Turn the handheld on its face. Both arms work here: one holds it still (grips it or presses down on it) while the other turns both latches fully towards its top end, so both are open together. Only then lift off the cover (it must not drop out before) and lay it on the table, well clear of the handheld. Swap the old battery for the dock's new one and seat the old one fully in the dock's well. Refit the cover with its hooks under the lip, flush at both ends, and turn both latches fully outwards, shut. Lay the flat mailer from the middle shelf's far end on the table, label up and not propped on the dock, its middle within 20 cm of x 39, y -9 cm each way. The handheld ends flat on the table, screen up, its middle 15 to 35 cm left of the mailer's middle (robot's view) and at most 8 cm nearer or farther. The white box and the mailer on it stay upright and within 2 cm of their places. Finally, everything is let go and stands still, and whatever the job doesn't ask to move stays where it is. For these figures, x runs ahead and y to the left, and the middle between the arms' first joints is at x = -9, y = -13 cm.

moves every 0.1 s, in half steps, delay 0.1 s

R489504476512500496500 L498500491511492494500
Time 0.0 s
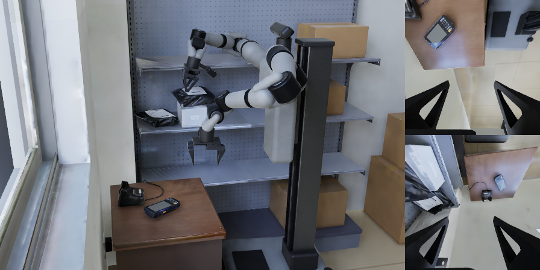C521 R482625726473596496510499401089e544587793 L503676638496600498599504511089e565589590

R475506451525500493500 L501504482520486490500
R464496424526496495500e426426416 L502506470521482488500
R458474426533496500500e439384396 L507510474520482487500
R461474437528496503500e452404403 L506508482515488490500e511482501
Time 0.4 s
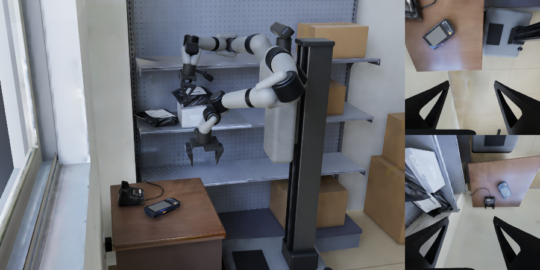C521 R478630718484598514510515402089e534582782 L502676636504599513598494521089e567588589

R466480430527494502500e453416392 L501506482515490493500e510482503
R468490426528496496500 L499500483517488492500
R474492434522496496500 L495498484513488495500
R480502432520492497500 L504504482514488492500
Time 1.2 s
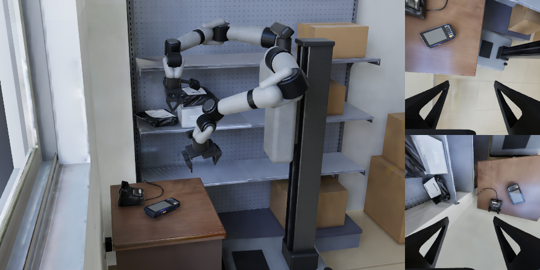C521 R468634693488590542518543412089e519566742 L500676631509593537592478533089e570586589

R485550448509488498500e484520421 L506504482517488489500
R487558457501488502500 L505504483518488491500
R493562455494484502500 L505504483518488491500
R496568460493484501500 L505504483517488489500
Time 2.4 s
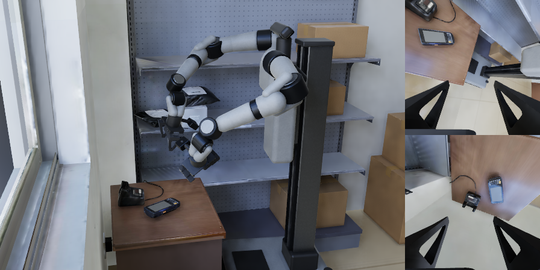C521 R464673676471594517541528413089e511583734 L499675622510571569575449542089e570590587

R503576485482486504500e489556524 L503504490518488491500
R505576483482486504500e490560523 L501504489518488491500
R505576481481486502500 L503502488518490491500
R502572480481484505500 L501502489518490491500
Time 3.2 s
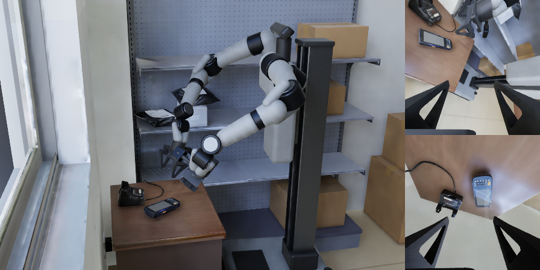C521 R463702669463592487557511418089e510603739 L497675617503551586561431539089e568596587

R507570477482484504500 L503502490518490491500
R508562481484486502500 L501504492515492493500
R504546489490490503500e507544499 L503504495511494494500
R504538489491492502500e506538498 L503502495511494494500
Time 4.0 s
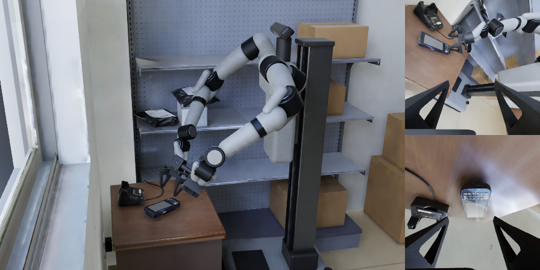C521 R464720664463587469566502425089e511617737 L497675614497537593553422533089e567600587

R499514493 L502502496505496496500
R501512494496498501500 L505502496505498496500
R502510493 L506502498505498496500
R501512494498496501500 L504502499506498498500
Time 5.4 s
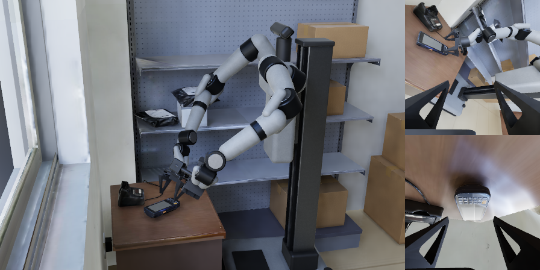C521 R464723663463586464569500428089e512622734 L496675613496533594550419530089e566602587

hold
R495514494 L498504501506494498500
R490526487502500499500 L497506502512490496500
R492534481 L498510501515490493500
R493532475499500496500 L497510505517490492500
R493532475 L493508508518490494500
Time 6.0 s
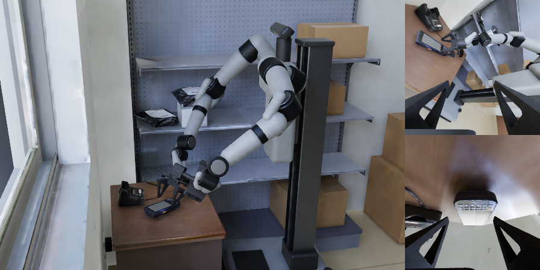C521 R461730661463586465569501428089e513625728 L496677613490524597544414526089e565605587

R494534479502502496500 L493508508516490495500
R500520484502500496460 L494508505515490493500
R507506487499500496460 L494506505517490492500
R502498493499500498460 L492506503517488492500
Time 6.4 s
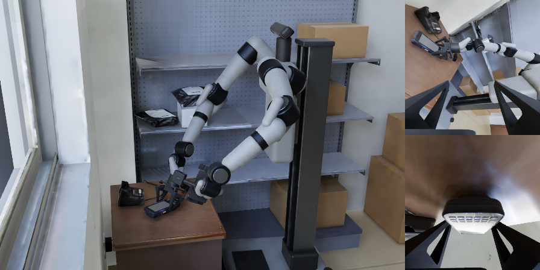C521 R460734658464587466570500428069e515628721 L496678613484514598537409519089e565609588

R499498498499502498460 L494508505516488495500
R495498497499502498460 L495510507516490495500
R491496492499502498460 L494508505515490493500
R490488490 L492508506515490493500
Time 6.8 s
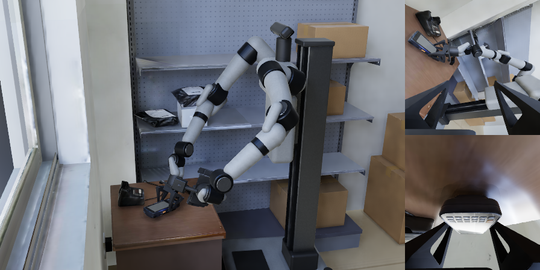C521 R459734658464587466569500428069e515628721 L495680614477505597531406512089e564613589

R490480485 L494506505516490495500
R490464487492500509490 L494508505518488494500
R486446485482500519490 L494508505517488492500e507530502
R485440491475504520490 L494508505515490493500e510530503
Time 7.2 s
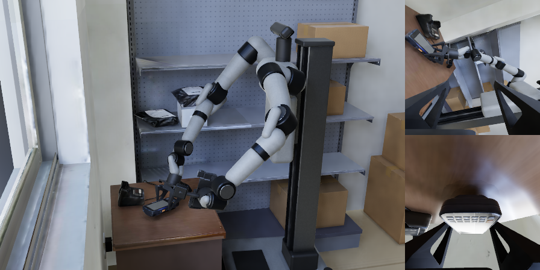C521 R460728653461583459570498429069e514627724 L494682614469495595526404503089e564617589

R484446505474510515490 L497510505515490493500
R492454499474516505490 L498512507517490492500
R503458485471520495490 L498512507517490492500
R509458473469520489490 L495510504517488492500
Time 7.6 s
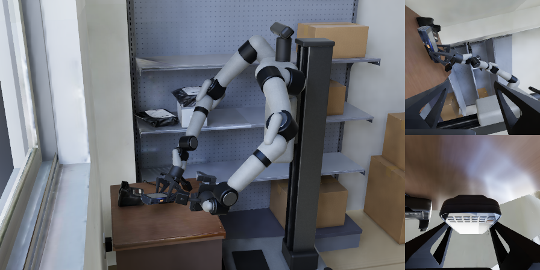C521 R459720653454573449564487424069e514626735 L493684614462487592521402495089e565622590

R508458471467522487490 L494508505516488495500
R507462477470522488490 L492508506516490495500
R508464478470522488490 L491508507515490493500
R510466480469522486490 L488506507515488493500e511532507
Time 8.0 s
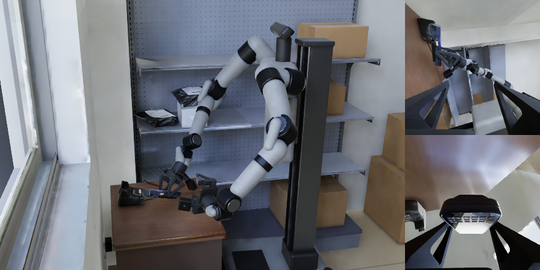C521 R462712646453564439551464422069e515629740 L492685615455479587517403485089e565626591

R510464477469522486490 L486510508515488493500e513536507
R510462477469520486490 L493516513517490492500
R510460474469520486490 L494518518515490490500
R510458477467522487490e520534520 L485514514514490492500
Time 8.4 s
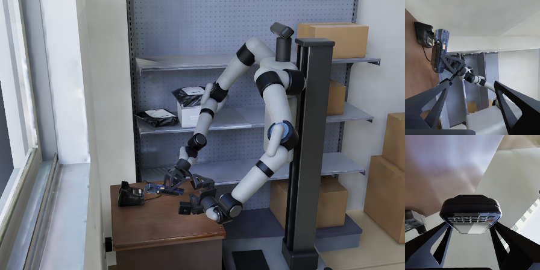C521 R465706642450556434536444426069e518634744 L490686616447470579515405474089e566631593

R511454479466522489490e525536519 L484512512514490492500
R515456480466520489490 L482512516515490493500e508534514
R518458484469520489490 L484514515515490493500e511536514
R515450483468520492490 L485514517514490492500
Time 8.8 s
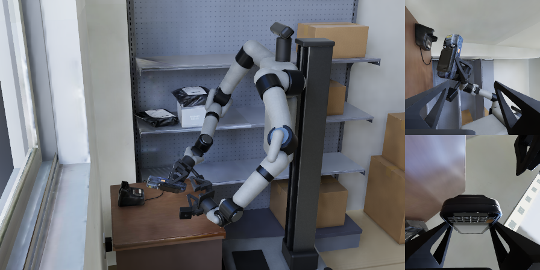C521 R468699638444545430521426436069e522640746 L486688617440465572513407466089e567636595

R513450485471516495490 L485512520512492493500
R509458488476514496490 L488508514511494494500
R507466492482510496490 L490506513508496497500
R502470493486508498490 L492508509505496496500
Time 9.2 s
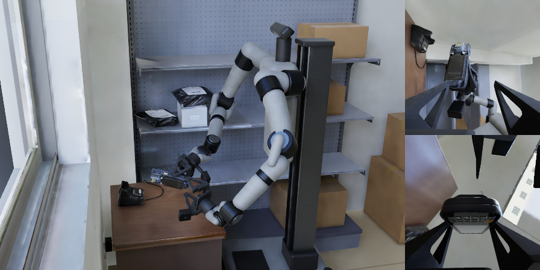C521 R471692636439536430513416446069e525644747 L484689620435461566512410459089e568640597

R501472494487508500490 L493508508503496495500e511518507
R499474493489506499490 L495508507e512518509
R503474490489504499490 L498506507503498498500
R501474492490504500490 L495504509
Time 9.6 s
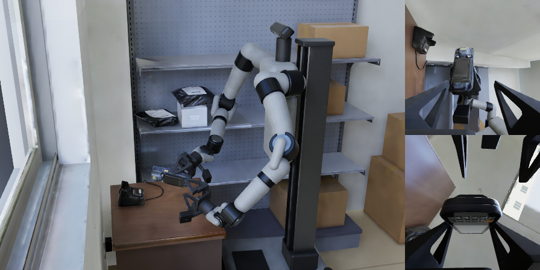C521 R472690635436533430510414450069e527645747 L483690620433462563510410457089e569642598

R500472490490506500490 L495504509503498498500
R501472489490504500490 L493504508
R501478492492502499490 L498504507
R499482496493502501490 L498502507
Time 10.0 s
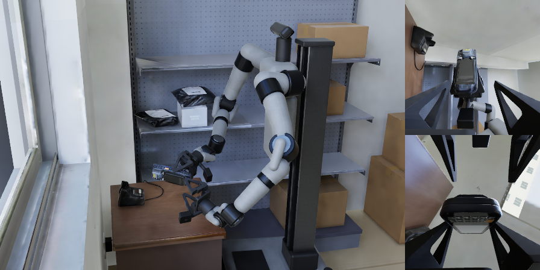C521 R473687634435531431508412453069e528647747 L483691621432461562510411455089e569643599

R496484495
R496484495
R496484495
R495486497
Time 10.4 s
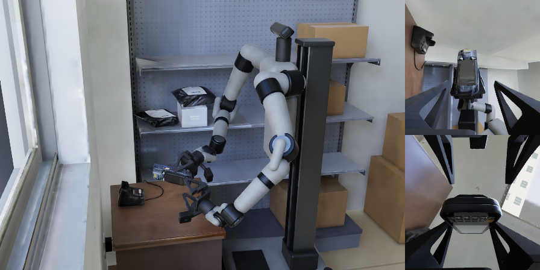C521 R473687634434530431507411454069e528647746 L483691622432461562510411455089e569643599

R498488497
R499492498
R500496497
hold
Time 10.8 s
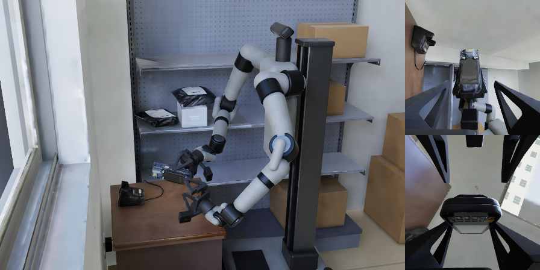C521 R473686634434529430508411456069e528647746 L482691622432461562510411456089e569643599

hold
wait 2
R496506495 L496496511502500499500
R496510488 L492494522500502497500
R498510484 L493494526
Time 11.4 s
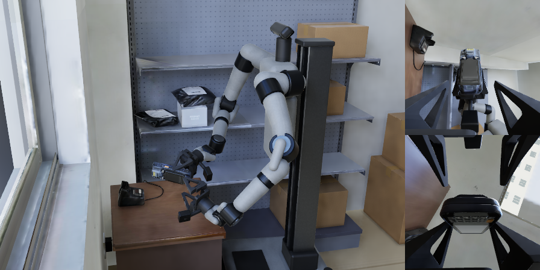C521 R471686633434528431508411456069e528647745 L481690625432461562509412454089e569643599

R502510486 L492496519
R501508489 L493496513498500497500
R500506490 L495498509
R499506493 L497496505
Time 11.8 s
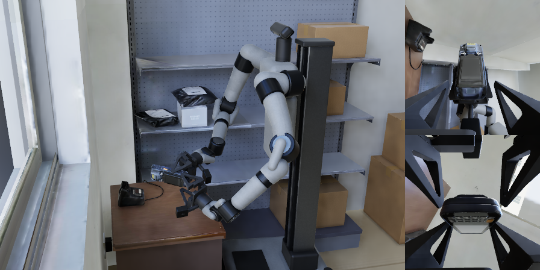C521 R471687631433529431507410456069e528648743 L479689628432463563507411455089e569643599

R501504492 L497496505
R501506492 L495496507
R501506492 L495496507
R502504493 L494496505
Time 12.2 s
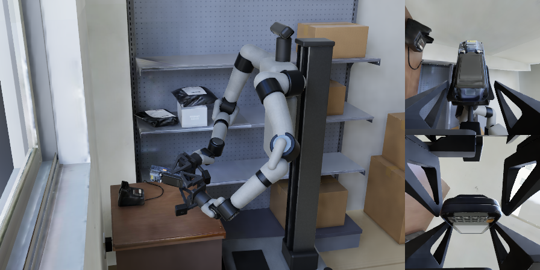C521 R471688630433528431507410456069e528648741 L479688630431463563507411455089e570642598

R503504495 L497498502500500500460
R503504498 L499500498500500500460
R502504499 L499500498500500500460
R503504500 L499498498500500503460
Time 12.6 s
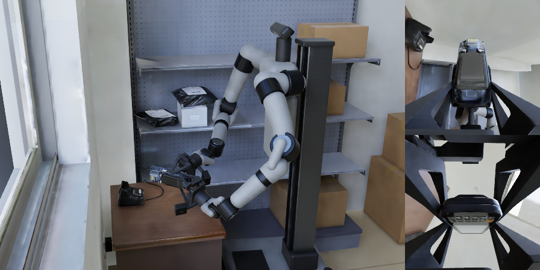C521 R471688629433528431507410456069e528649741 L478688630431463563507411455068e570642598

R503504500 L499498498500500503460
R503504500 L499500498500500500460
R503504500
R503504500
R503504500
R503504500
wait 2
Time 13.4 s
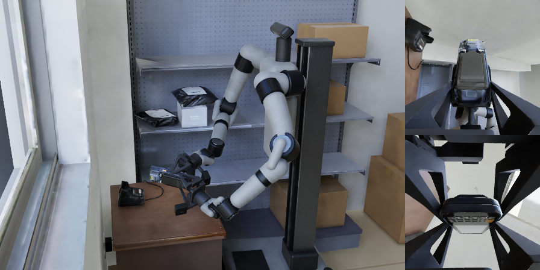C521 R471688629433528431508410456069e528649741 L478688630431463563507411455068e570642598

R500502500502500499522
R500502500502500499522
R500500500500500500519
L500496503
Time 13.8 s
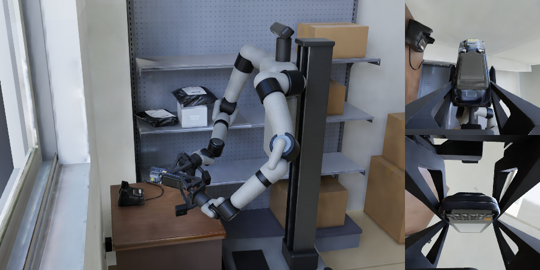C521 R471688629434528430509411456088e528649741 L479689629431464563506411456068e569642598

L500494503
L498494504
L500498503
R509498511 L502510483
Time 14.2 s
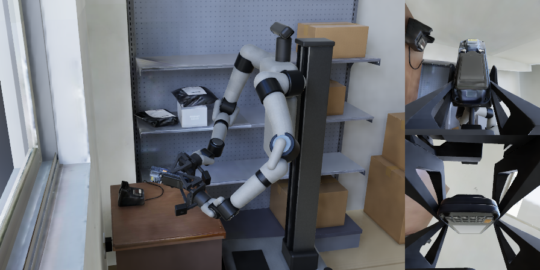C521 R471688629434528430509411456088e528649742 L478688630431464563506411455068e569643599

R519494521 L503520462
R519502528507502492500 L511526459488502507490
R509510528512504486500 L516526475474508513490
R494512522512506480500 L519524485470510516490
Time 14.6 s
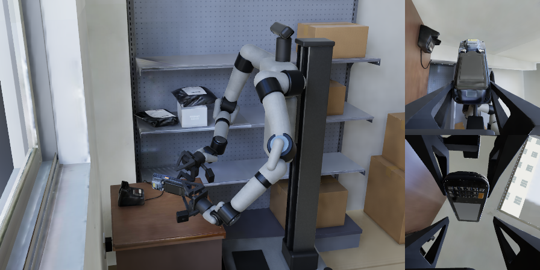C521 R474687633435533432504412453088e528647745 L482695624435469569507407465068e567643599

R491518517514506479500 L516522482468510517490
R491518515514504479496 L522522486468510517490
R491516512514504479500 L524524489466510519490
R489514511514506479495 L527526486466510519490
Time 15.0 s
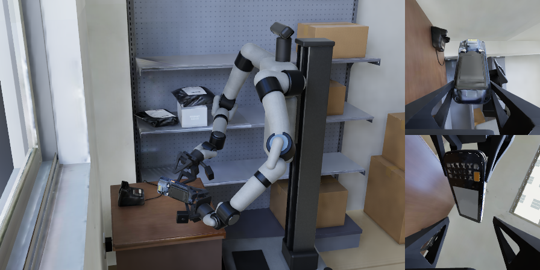C521 R474691635439549438488417445085e526645747 L486700623444480580517402487068e567642598

R489514509516506478500 L530528489467512516490
R491514507514504476500 L528528491470512516490
R489514509513504477500 L527530489467512516490e518500494
R490512510512504480500 L525530493468512517490
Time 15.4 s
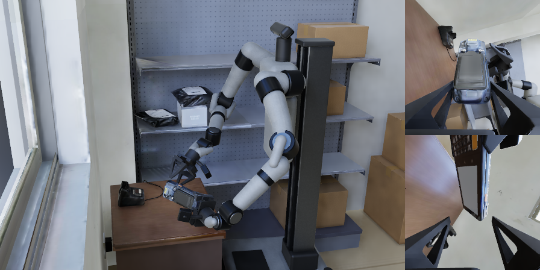C521 R472696638446565446473426438083e524643746 L491705621453494588528404509068e569640597

R492516509514504479500 L522530493469512519490
R490516510514506479495 L522530496469514519490
R489516511514506479495 L518526496470514521490
R491518512516506478500 L514522499472514522490
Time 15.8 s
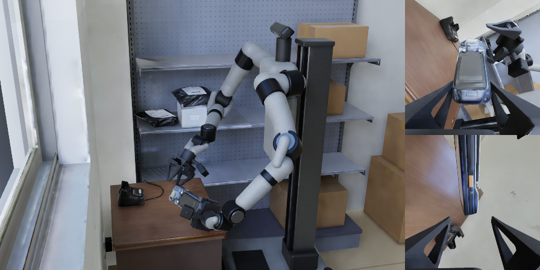C521 R471699640456577454460438433078e522641744 L494711620462508592544414525068e572640596

R490518510516504478500 L513524500472514522490
R490516510514504479500 L509522505473516524490
R489514511514506479500 L506520508474516525490
R491516512514506476495 L503518510477516526490
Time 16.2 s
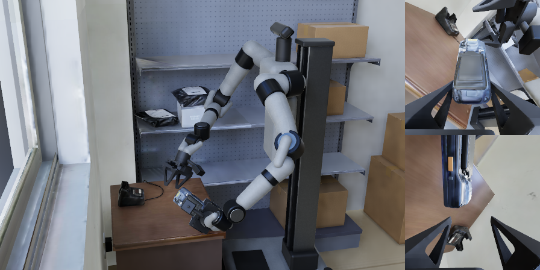C521 R470703643467588465449452429078e520639741 L496715622470521593561429535068e573640596

R492516509514504476495 L500516510477518526490
R492514509514504479495 L498516507478518527490
R492514509514506479500 L493514511479518529490
R495516509514504476500 L493514513481518528490
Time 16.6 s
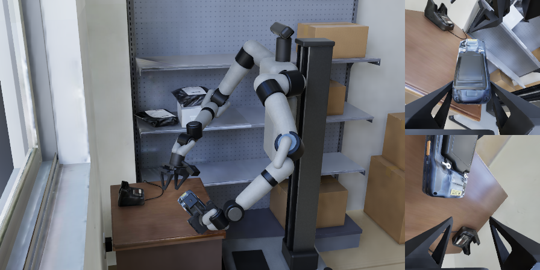C521 R469707645481595475440469427071e518638736 L497718623479532592578448536068e573641596

R495516509514504476500 L494514512481518528490
R500516510513504477500 L490512510481518530490
R505516509511502476500 L490512510481518530490
R516522510509500475494 L490512513479518529490
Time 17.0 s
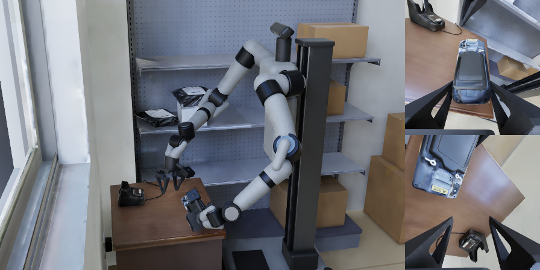C521 R469711648497599484434486426071e516637731 L497722626485541590591470529068e572644598

R520526512507500474494 L491512515479516529490
R532530515504498476500 L491512515481516528490
R539530518501498479500 L492512519482518529490
R548528513495494481500 L489522529487514523490
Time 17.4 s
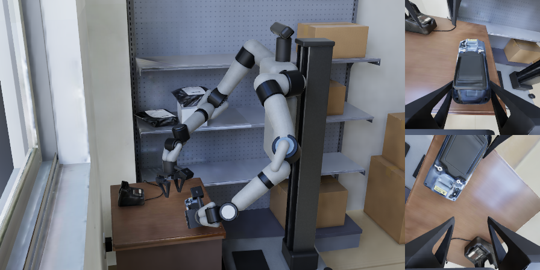C521 R474715650512598487434498425065e517637729 L497725629488552584598492519068e571646600

R547526514495494484500 L487530535493506513490
R545522513493494488500 L488534543
R546520510491494489500 L491532543
R530514509494496492500 L492518529
